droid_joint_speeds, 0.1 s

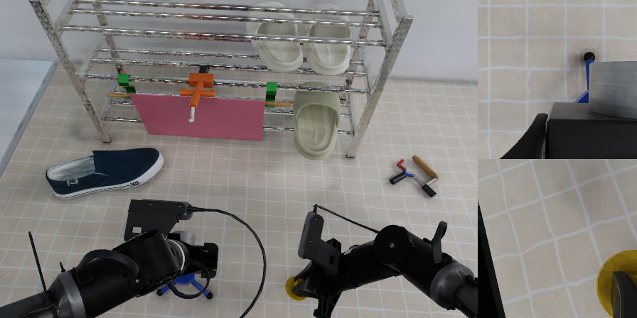R joints 22 89 -45 43 47 -80, 220 -86 80, -1 54 -84, 96 -23 -16, 16. L joints -50 78 -53 21 56 -59, 236 135 134, 36 1 -93, 1 -100 -1, 91. Camera 10 11 764, 58 5 -81, 8 -100 0

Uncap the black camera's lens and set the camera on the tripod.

[0.05, 0.13, 0.19, 0.03, -0.22, -0.65, 1.00, 0.00, 0.01, 0.05, 0.02, -0.07, 0.00, 0.50]
